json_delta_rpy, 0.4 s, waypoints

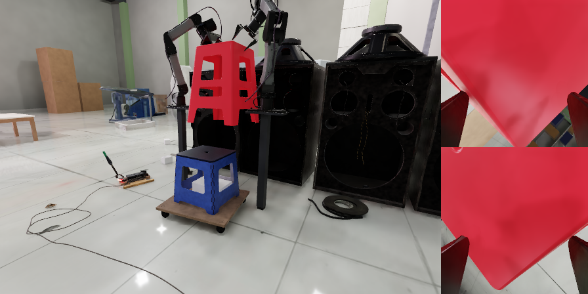R 61 -110 946, -7 69 -72, 39 -65 -65, 87. L 63 107 934, -10 -66 -74, -15 -73 67, 87. Camera -1141 -804 684, 80 55 -24, 57 -82 0

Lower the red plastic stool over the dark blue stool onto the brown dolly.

{"right": {"position": {"x": -5.3, "y": 19.8, "z": 12.7}, "rotation": {"roll": 2.5, "pitch": 2.0, "yaw": 0.6}}, "left": {"position": {"x": -1.7, "y": -17.2, "z": 17.4}, "rotation": {"roll": -3.0, "pitch": 0.5, "yaw": 1.4}}}
